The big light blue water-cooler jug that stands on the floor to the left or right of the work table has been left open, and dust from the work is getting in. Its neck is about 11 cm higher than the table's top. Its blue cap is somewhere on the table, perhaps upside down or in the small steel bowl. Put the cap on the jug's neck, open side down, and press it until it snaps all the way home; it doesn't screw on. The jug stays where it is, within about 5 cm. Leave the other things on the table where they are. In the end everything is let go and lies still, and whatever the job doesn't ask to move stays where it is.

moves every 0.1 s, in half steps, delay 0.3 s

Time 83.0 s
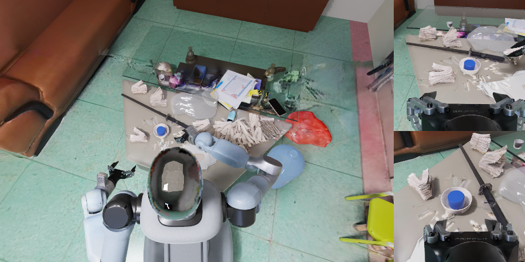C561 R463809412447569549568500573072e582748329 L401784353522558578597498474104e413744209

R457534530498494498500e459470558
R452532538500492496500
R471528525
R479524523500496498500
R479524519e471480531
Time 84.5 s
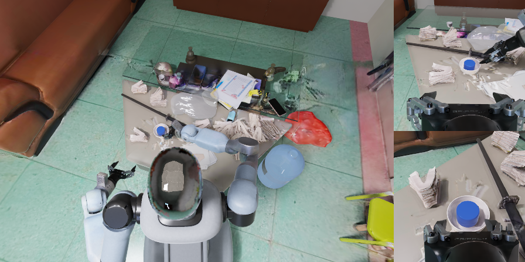C561 R443823424444571542559499580072e560740349 L401784353522558578597498474104e413744209

Re496490508
Re498490508
hold
hold
hold
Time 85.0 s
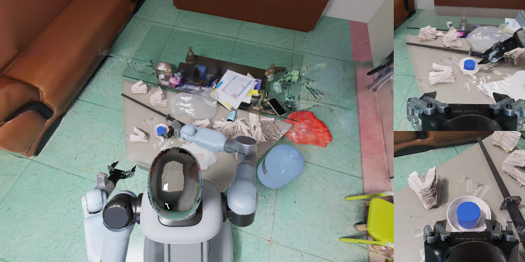C561 R442824425444572541559500581072e558739351 L401784353522558578597498474104e413744209

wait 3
R492512506
R485524515
R477540523
R481548525
R489542521
R493534518
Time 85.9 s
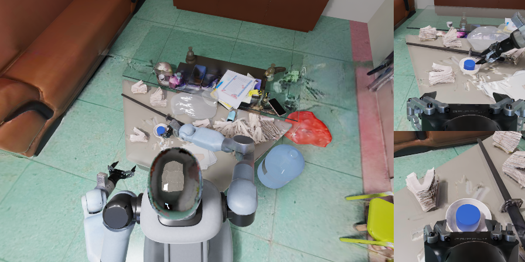C561 R438827428443571542559500581072e553739351 L401784353522558578597498474104e413744209

R489528517
R489524513
R494522510
R498514506
R496512502
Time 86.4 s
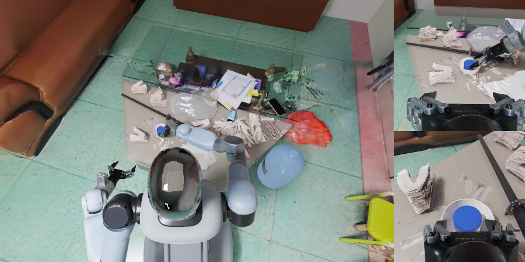C561 R434834432444571542559500581072e544742352 L401784353522558578597498474104e413744209

R494512502
R494512500
R496512502
R494512502
R494512502
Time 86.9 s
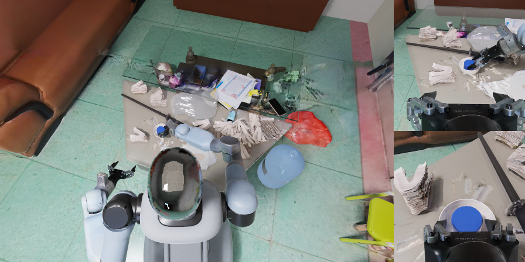C561 R433837434444571542559499580072e539742352 L401784353522558578597498474104e413744209

R498510500498498500460
R500506500498498500460
R502502500500500500460
R500500500500500500460
R500500498500498500460
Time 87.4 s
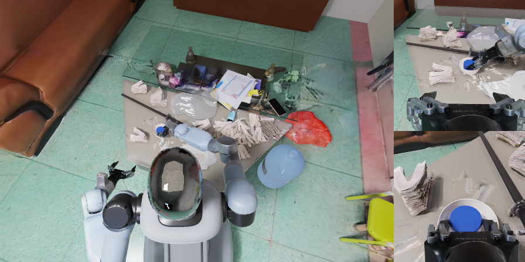C561 R432839435443572541559500581060e536743352 L401784353522558578597498474104e413744209

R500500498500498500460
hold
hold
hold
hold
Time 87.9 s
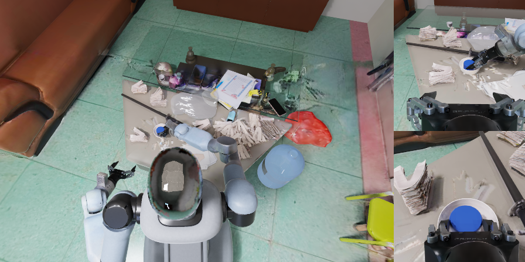C561 R431839434443571541558500581060e538742352 L401784353522558578597498474104e413744209

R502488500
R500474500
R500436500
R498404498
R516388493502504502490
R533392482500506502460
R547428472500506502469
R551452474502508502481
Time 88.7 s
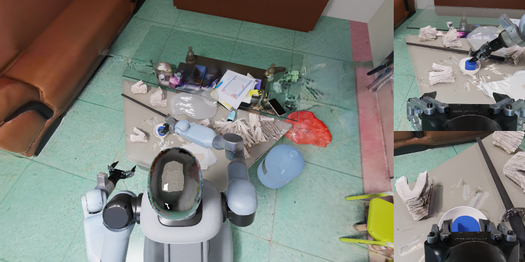C561 R435823435445572542560499580031e546738354 L401784353522558578597498474104e413744209

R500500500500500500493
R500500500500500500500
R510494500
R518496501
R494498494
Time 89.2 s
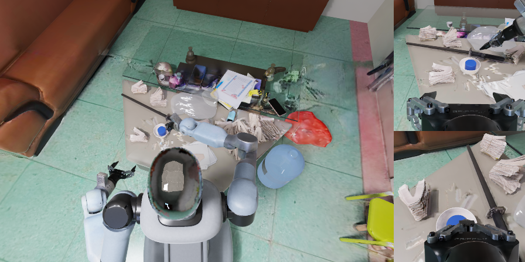C561 R442814432446571545563499577000e559735353 L401784353522558578597498474104e413744209

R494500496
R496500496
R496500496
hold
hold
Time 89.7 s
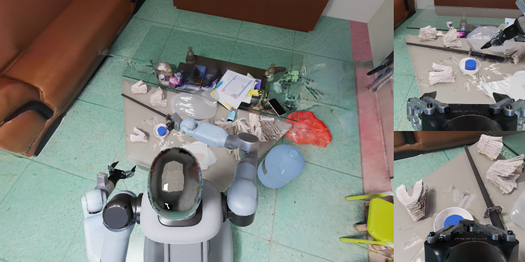C561 R445814433447572546564498577000e560735352 L401784353522558578597498474104e413744209

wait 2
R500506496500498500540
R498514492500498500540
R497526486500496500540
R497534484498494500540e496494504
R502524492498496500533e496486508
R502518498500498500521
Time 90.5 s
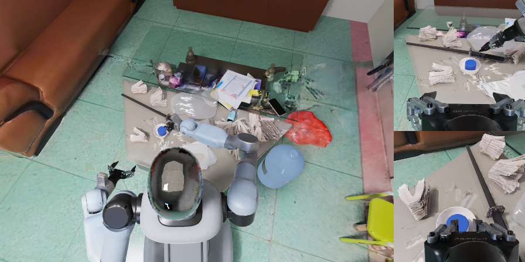C561 R444816431446571545563499578039e559735352 L401784353522558578597498474104e413744209

R500518496502496500507
R500524490
R502516494
R500510496500498500500
R500510496e498492506
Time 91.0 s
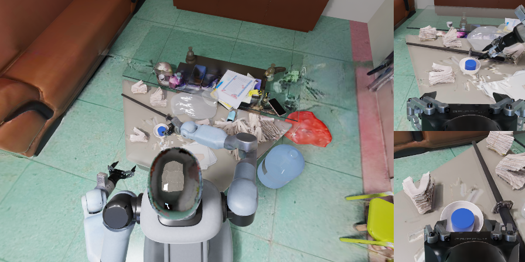C561 R443822428445572542560500580071e559735353 L401784353522558578597498474104e413744209

R502514496e496492506
R502512498500498500500
R502510500
R502512498500498500500
R500508498
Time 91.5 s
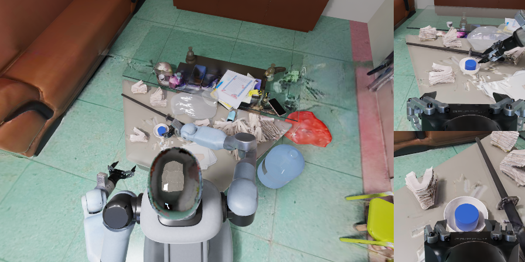C561 R443824426444572541559500580071e558735353 L401784353522558578597498474104e413744209

R502504500
hold
hold
R485524513
R471542523
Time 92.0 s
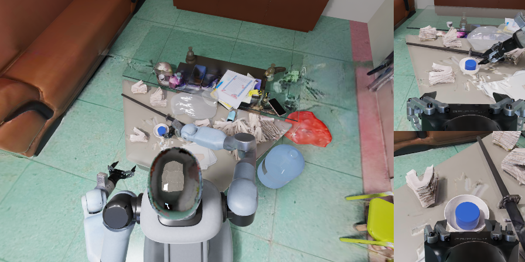C561 R443825426443572541559501581071e556736353 L401784353522558578597498474104e413744209

R479544519
R491538520
R489532521
R485528515
R493524514
R500518510
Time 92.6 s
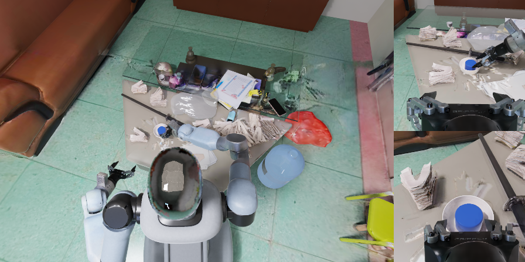C561 R436834430443571540558501581071e547738353 L401784353522558578597498474104e413744209

R502522504e486516491
R500524500e486518491
R500526496
R502528492
R499530488
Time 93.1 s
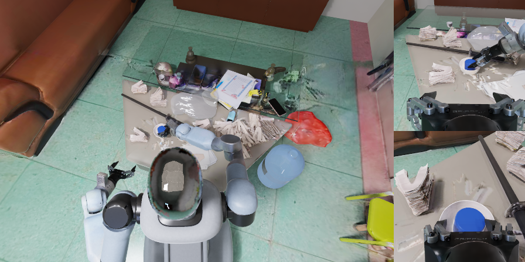C561 R433835434442570542559499581072e541740353 L401784353522558578597498474104e413744209

R495532486
R495532480494498498500
R497530476494496498460
R499528472494496498460
R496530464492496498460
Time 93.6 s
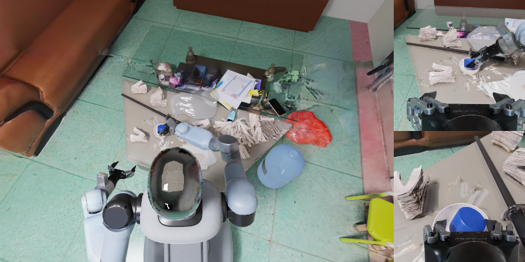C561 R432836438443570544560499580073e537741353 L401784353522558578597498474104e413744209

R502536464492498496460
R504536464492498496460
R504538464492498496460
R506538464492496494460
R506540464492498494460
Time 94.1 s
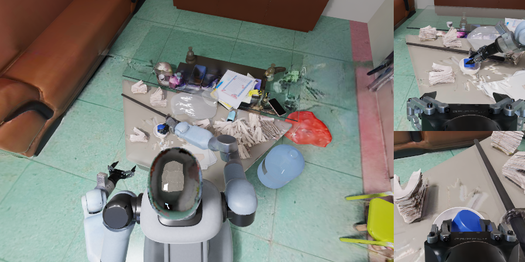C561 R431835439442569544560498580051e537741353 L401784353522558578597498474104e413744209

R508540466492498494460
R508540466492498494460
R510542465492498494460
R510542465492498494460
R510542465492498494460
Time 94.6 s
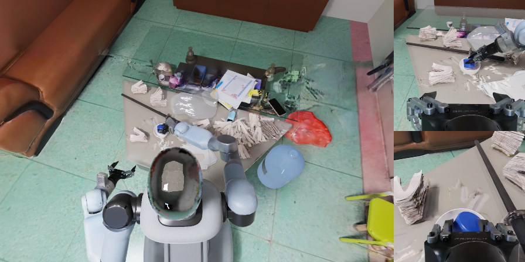C561 R430834438442568544560498580045e536741353 L401784353522558578597498474104e413744209

R510542465492498494490
R510542465492498494490
R510542465492498494490
R510542465492498494490
R510542465492498494490
R510542465492498494490
R510542465492498494490
R510542465492498494490
R510542465492498494490
R510542465492498494490
R510542465492498494490
R510542465492498494490
R510542465492498494490
R500500500500500500490
hold
R504508496498500498460
R510516492498500496473
R520524495498502494488
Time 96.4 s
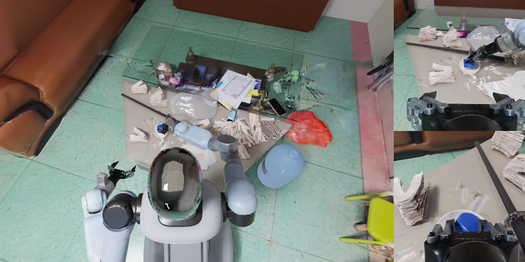C561 R429832439441567545559498580027e536741353 L401784353522558578597498474104e413744209

R524524499
R510506504
R504500502
R504502502
hold
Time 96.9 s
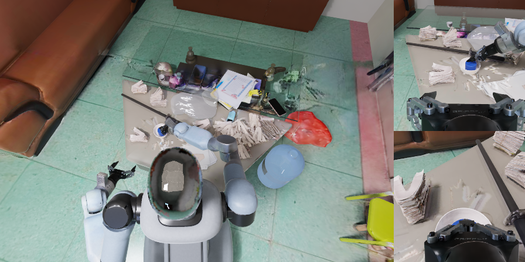C561 R430835438442569544559499580000e536741353 L401784353522558578597498474104e413744209

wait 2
R506500496500500500540
R514498491498500500540
R519498483496498498540
R519498473496498496540
R521496471496498498530
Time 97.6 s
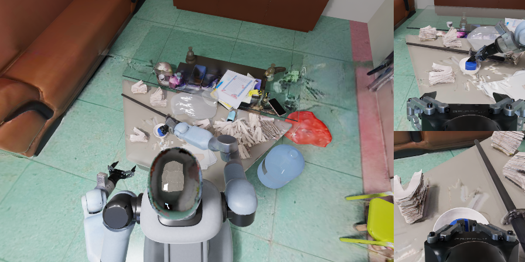C561 R432834438443569545560498580027e539741353 L401784353522558578597498474104e413744209

R519494471496498498518
R507494484498500500506
R501492486e518506493
R507492484498498500500
R511494485
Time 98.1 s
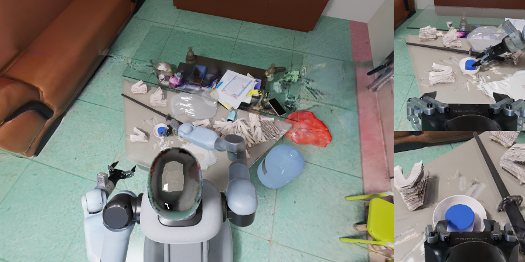C561 R439834433445572543560498580069e546740353 L401784353522558578597498474104e413744209

R500490492
R500490494
R502490492
R504492492498500500500
R502492492
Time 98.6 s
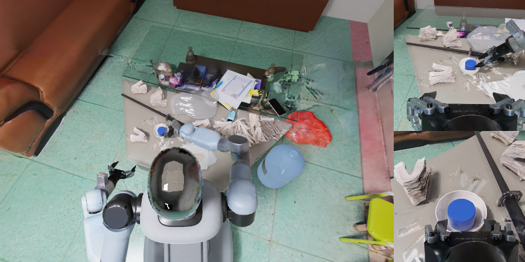C561 R441834431445573541559499581069e550740352 L401784353522558578597498474104e413744209

R502490494
R502490496
R496492496
R494492498
R494494500
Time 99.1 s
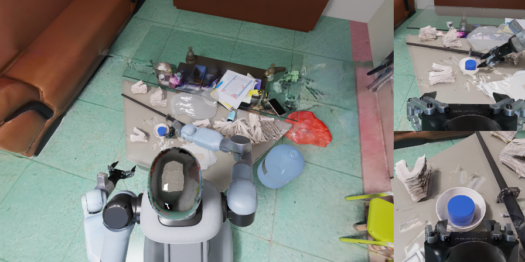C561 R444834429446573541559499581069e553740352 L401784353522558578597498474104e413744209

R494494500
R494494500
R496496498
R496498498
hold
hold
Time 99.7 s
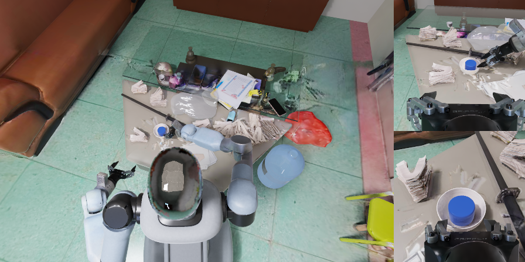C561 R443833429445573541559499581069e553740352 L401784353522558578597498474104e413744209

hold
R492502504
R482504507
R472510511
R469512515502500502500
R482512511
R492518508
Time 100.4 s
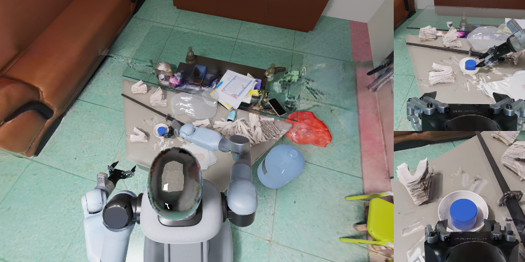C561 R439833430445573541559500581069e550740352 L401784353522558578597498474104e413744209

R490518510
R490514504
R496514504
R498516506
R494514504
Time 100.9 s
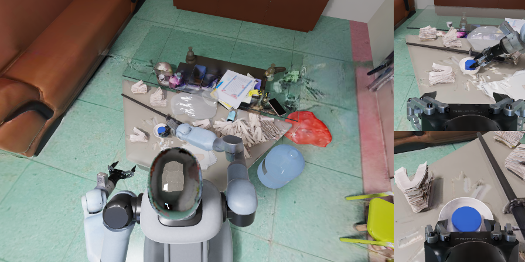C561 R434835433444572542559499581069e543741352 L401784353522558578597498474104e413744209

R496514504
R496514504
R496514504
R498512502
R502510500
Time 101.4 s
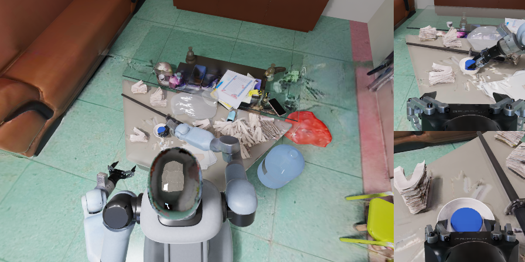C561 R433838434444572542559499581069e539742352 L401784353522558578597498474104e413744209

R502506500
R502504498
hold
hold
hold
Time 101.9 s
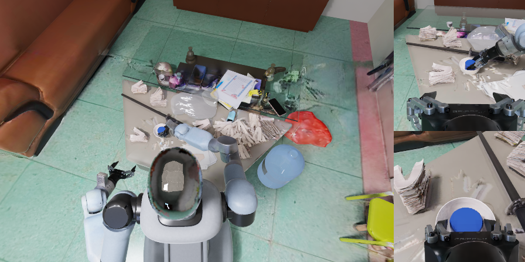C561 R433839435444572542560499580069e537742352 L401784353522558578597498474104e413744209

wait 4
R500500500500500500460
R500500500500500500460
R500500500500500500460
R500500500500500500460
R500500500500500500460
hold
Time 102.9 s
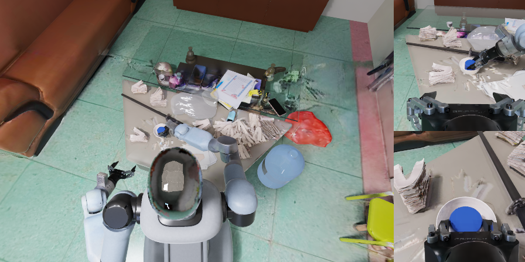C561 R432839435444572542559499581060e537742352 L401784353522558578597498474104e413744209

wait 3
R500488502
R500474500
R502434504
R500404504
R516388497502504504490
R533390484500506504490
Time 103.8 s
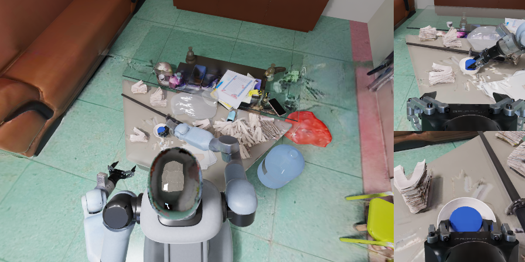C561 R434835434445573541559499581060e542740353 L401784353522558578597498474104e413744209

R551426476500508502490
R549448476502508502490
R555472469500508500490
R533482480
R533488482500506502490
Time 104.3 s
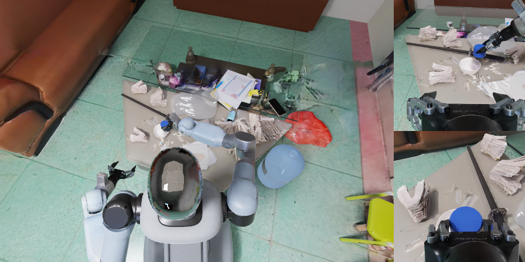C561 R445814432448572546565499576060e559734353 L401784353522558578597498474104e413744209

R551490480500510502490e549484486
R569494477500510500490e561478481
R539492484
R537492484500506502490
R555492481500510502490
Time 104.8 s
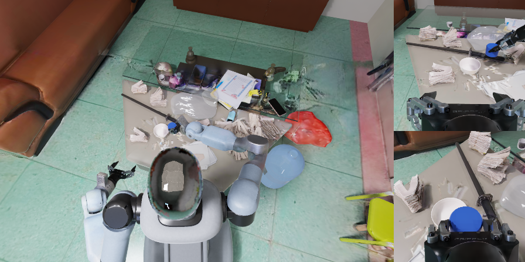C561 R459812427451572549570499571060e573733348 L401784353522558578597498474104e413744209

R571494479500512500490e555482473
R537492484500508500490e532480489
R537492484500506500490
R553490482500508500490
R573494479500512500490
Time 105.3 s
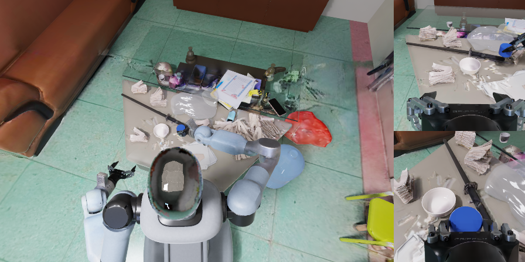C561 R472811422455572552575499566060e584730342 L401784353522558578597498474104e413744209

R539494482500508502490
R539494484500506502490
R553490484500508502490
R571494481500512500490
R539494484500508500490
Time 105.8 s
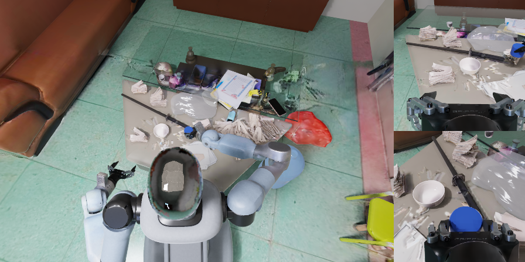C561 R484810418458572555580500560060e593727335 L401784353522558578597498474104e413744209

R539494484500508500490
R555492483502510500490
R571494479500512500490
R539496484500506500490
R541494486500508500490
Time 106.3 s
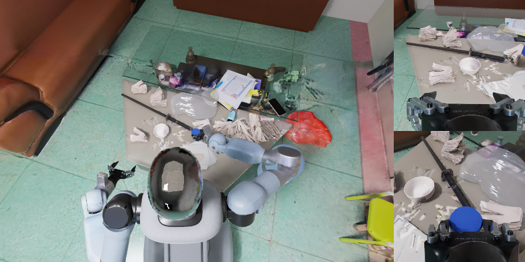C561 R500809414464572559585499553060e602724327 L401784353522558578597498474104e413744209

R557492483502510502490
R573494479500512500490
R541496484500506500490
R539494486500506500490
R555494481500510500490
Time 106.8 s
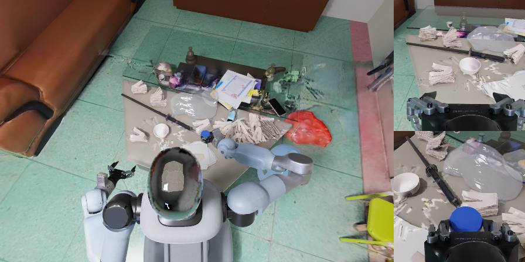C561 R515808409469572562589499546060e610719317 L401784353522558578597498474104e413744209

R571496477500512500490e527484443
R541498484500508500490e516494461
R541496486500508502490
R555490483500510502490
R573496479500512500490
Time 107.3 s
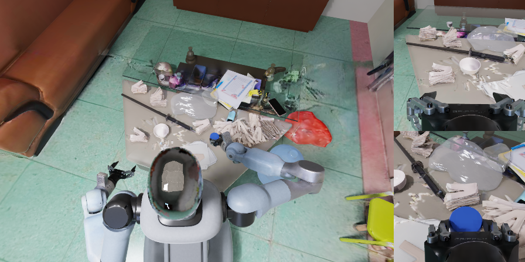C561 R528807404474572564592499539060e615715307 L401784353522558578597498474104e413744209

R539496486500506500490
R541498484500506500490
R555494481500510500490
R573496479500512498490
R543496486500508500490
